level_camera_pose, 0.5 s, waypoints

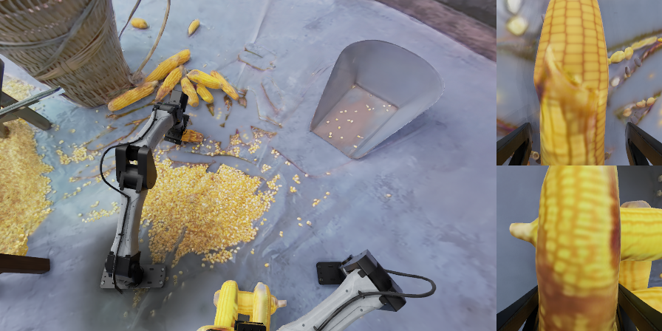R -9 763 -59, -25 96 11, 11 -9 99, 59. L -288 907 679, -18 92 35, 25 -31 92, 80. Camera 930, 1 87 50, 100 -1 0
R498691235475596511511491599059 L428727420482592535525469592080

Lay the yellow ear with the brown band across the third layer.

R499691236477597511511492599018 L428727419483592535525470592081
